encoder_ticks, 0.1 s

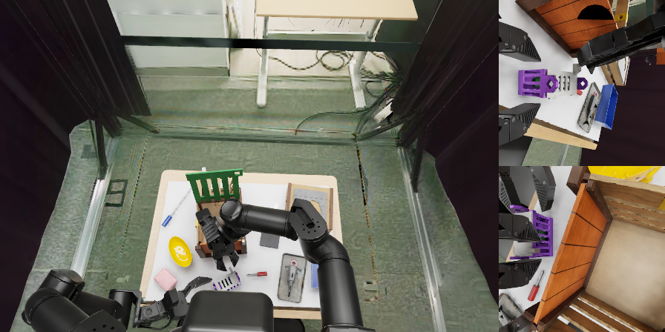R joints -75 -4 106 -72 -165 46 -72, 284 43 101, -25 -13 -96, 49 -87 -1, 27. L joints -54 60 -139 -100 34 -38 25, 203 95 47, 44 -77 -46, -87 -49 1, 66. Camera 65 -44 1292, 47 2 -88, 4 -100 0
1195,2003,3249,1232,168,2574,1232,27,1429,2729,464,914,2431,1613,2334,66

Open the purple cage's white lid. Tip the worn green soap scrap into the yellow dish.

1219,2005,3245,1244,195,2579,1236,28,1438,2696,475,932,2450,1621,2337,66
